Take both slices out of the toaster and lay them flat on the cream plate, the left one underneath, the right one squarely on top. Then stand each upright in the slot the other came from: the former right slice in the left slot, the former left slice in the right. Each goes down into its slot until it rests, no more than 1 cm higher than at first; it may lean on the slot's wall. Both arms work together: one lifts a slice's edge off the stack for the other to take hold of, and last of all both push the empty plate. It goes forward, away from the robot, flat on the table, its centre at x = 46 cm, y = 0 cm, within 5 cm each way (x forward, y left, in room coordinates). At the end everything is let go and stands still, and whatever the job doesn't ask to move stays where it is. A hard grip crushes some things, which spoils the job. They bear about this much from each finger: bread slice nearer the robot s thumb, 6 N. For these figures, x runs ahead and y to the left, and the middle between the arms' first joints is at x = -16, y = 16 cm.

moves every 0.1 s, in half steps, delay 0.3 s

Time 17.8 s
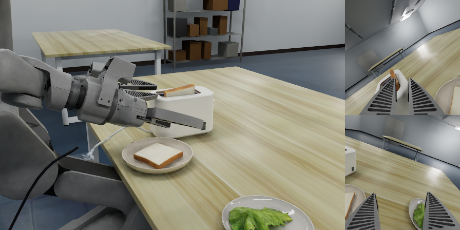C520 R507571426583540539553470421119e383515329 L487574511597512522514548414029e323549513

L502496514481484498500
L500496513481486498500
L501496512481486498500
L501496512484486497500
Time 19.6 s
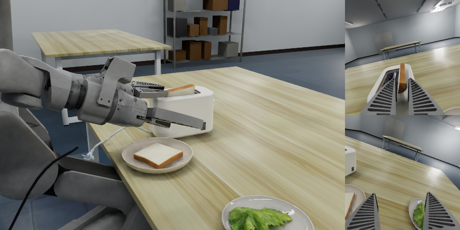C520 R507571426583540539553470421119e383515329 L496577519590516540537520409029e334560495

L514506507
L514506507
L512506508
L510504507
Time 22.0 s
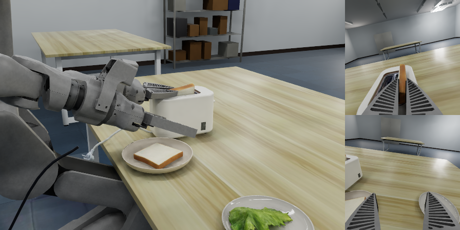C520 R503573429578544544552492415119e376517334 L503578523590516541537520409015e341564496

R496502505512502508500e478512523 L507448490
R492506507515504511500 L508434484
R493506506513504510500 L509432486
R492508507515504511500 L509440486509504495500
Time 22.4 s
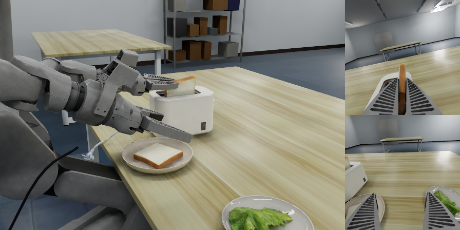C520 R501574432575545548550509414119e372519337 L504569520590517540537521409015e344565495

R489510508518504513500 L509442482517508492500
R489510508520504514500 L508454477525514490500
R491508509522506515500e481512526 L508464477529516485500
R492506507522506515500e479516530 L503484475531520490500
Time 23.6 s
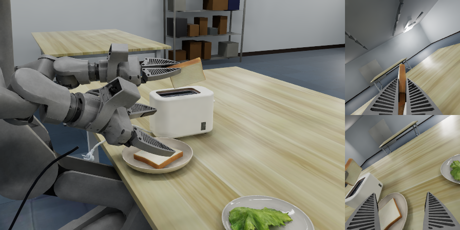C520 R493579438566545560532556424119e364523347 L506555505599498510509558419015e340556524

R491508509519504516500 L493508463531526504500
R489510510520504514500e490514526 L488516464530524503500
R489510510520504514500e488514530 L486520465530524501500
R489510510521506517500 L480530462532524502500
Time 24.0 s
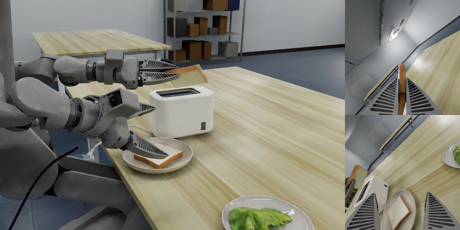C520 R491580440563543564524569431119e363525350 L505557499600501494496572431015e340550534

R488510512521506517500 L476536462533522505500
R485510513521504517500 L471546462533520505500
R485510513522504515500 L468550460533520505500
R487510514520504514500 L463558461531518506500
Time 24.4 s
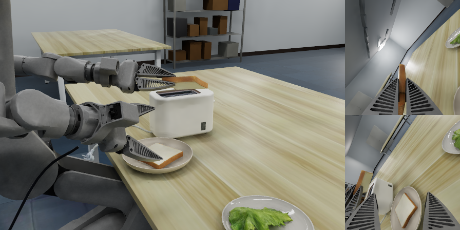C520 R489582442561540568512581442119e361527354 L501563491597507478483586452015e341541545

R488510512518504513500 L460560463529516505500
R491506509513502510500e497512521 L469546472521512503500
R491506509513502510500e496514522 L469546472519512502500
R492506507516502512500 L464554468523514502500
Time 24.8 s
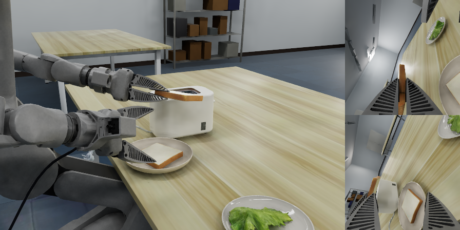C520 R486584444560536572502589454119e360528357 L495574485594516469476594475015e342535550

R492506507515502510500 L467550471521512503500
R492506507514502509500 L467550471522512504500
R490504511515504511500 L465552470522512504500
R490504511513502510500 L469548476521510503500
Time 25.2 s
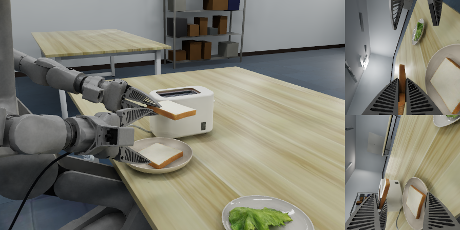C520 R485585446558534574495592462119e360530359 L490582481591521465474596489015e342533551

R495504506508500506500 L482528487512506503500
R495504506507500503500e498508514 L485522489510504502500
R495500506507502503500e495506515 L484522486511506501500
R496500505506502505500 L484522486509506500500
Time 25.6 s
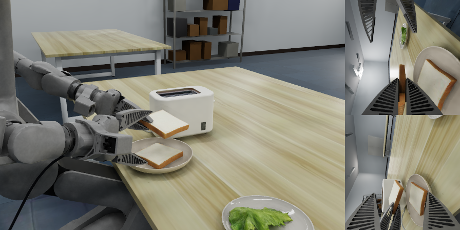C520 R483586447557531576488595470119e360530360 L483592476588529462470595505015e342533551

R496500505506500505500 L488520488508504502500
R496504505505500504500 L488514488506504501500
R496504505 L492508489504504500500
R496502505504500502500 L494508490504502500500
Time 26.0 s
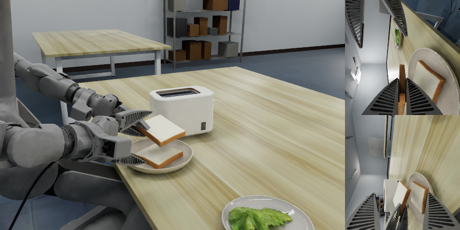C520 R483586447557529577485596475119e360531362 L481597474586533462470594513015e342533551

R496502503505500503500 L493508492504502500500
R497500505 L494506493504502500500
R497500505504500502500e496506514 L494508493
R497498505e495504515 L494508493504502502500
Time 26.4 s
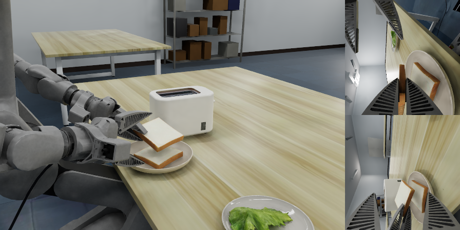C520 R482587447557529577484596476119e360532362 L480598473586534461470594516015e342534551

R499500502 L495504496
L498498495
L498498495
L498498495
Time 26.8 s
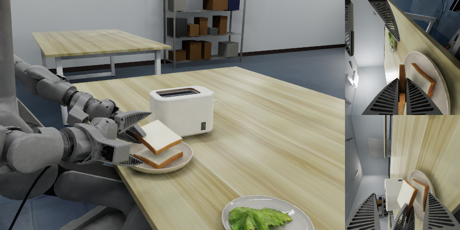C520 R482586448557528577483596478119e360532363 L479600472585536462469593519015e342534551

L499498497
L499498497
hold
hold
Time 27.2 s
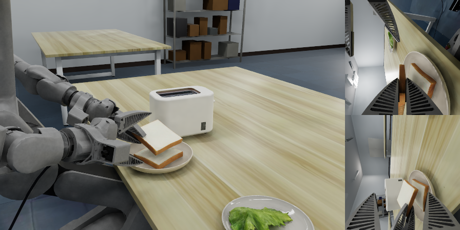C520 R482586448557528577483596478119e360532364 L479600472585536462469593519015e342534551

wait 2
L500508500498502499500
L500516500
L499520502498502499500
L502514501
L502512501
L502510501498502499500
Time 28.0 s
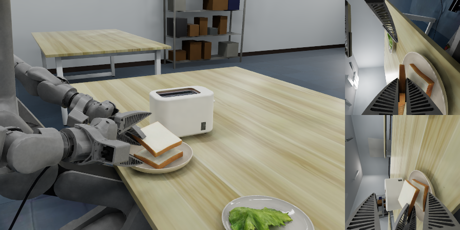C520 R482587448557528577483596478119e359532364 L478602472585535460470594519015e343535551

L500510500
L499510502
L500508500498502499500
L501504498
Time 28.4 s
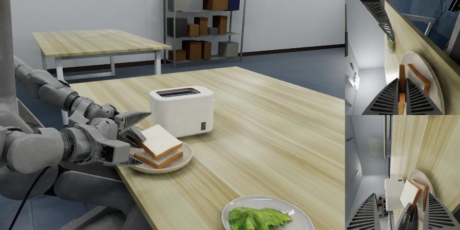C520 R482587448557528577483596478119e359532364 L479605473585534459471594519015e343535551

hold
hold
hold
R498500510499502502500 L496508500507500512515
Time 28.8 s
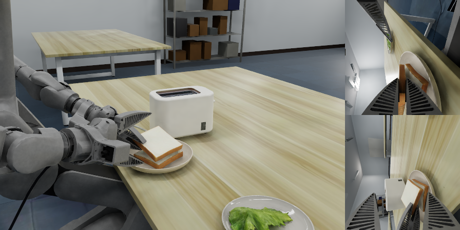C520 R482587448557528577483596478119e359532364 L479606473584534459472594519015e344535551

R492500521 L494514504518500522515
R492498525 L489502510518500518509
R493500523 L483496516515498511500
R493500523499502502500 L467496522508498506500
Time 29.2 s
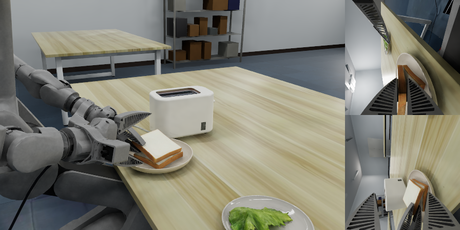C520 R481587449557528577482596478119e359532365 L477608472582541460465591523024e344535551

R495500524 L456492523
R495500524499504502500 L463496522491498500500
R496498522 L477498520482496500500
R494498522499504502500 L492498523477492498500e485480499
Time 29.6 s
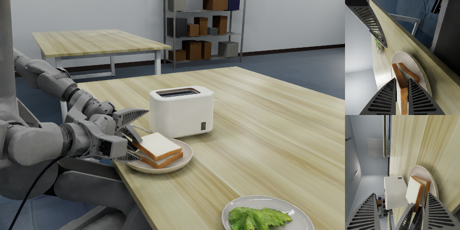C520 R480587454557529577482596478119e357532368 L473607476579549464459587529028e344530554

R493500523 L497496521470492497500e477496492
R495502520 L497500516468490498500
R498504519497502501500 L500498518469490496500
R502506519 L506494520469490496500
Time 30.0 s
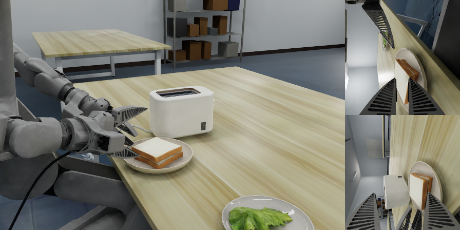C520 R478587460558530576481595477119e355531372 L471604480582541460461591512028e341523556

R507504519 L507492523469490496500
R508510515 L509490522469490494500
R508514511 L508492520476492495500
R508512511 L507494514479494497500
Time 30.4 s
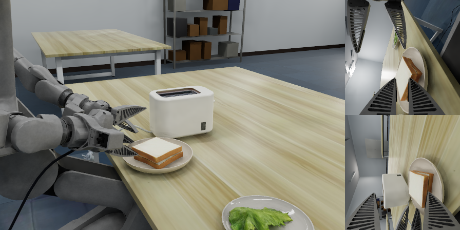C520 R478588464558531575480595476119e355531374 L471603484586529458463592487028e339525554

R506506507 L503496508489496499500
R505506504 L504498506492498498500
R505508504 L503496508488496497500
R506508507 L504496511487496498500
